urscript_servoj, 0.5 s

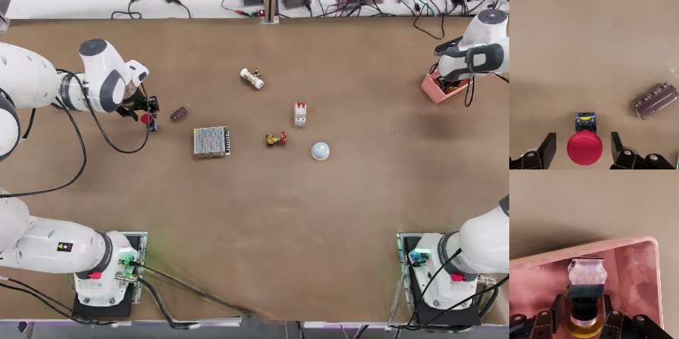R joints -3 36 -9 -107 -14 146 -16, 623 -690 22, 0 -22 -98, 31 -93 21, 45. L joints -6 10 -3 -141 -4 153 -15, 471 445 76, 0 -2 -100, 15 -99 2, 60. Camera -69 40 1031, 33 2 -94, 0 -100 -2
servoj([-0.0518, 0.6348, -0.1625, -1.8719, -0.2506, 2.5524, -0.2877]) # right
rq_move(121) # right
servoj([-0.0986, 0.1780, -0.0554, -2.4672, -0.0770, 2.6630, -0.2588]) # left
rq_move(75) # left

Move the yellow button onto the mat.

servoj([-0.0402, 0.6423, -0.1726, -1.8614, -0.2683, 2.5465, -0.2659]) # right
rq_move(122) # right
servoj([-0.1044, 0.0230, -0.0527, -2.4611, -0.0476, 2.4945, -0.3068]) # left
rq_move(74) # left
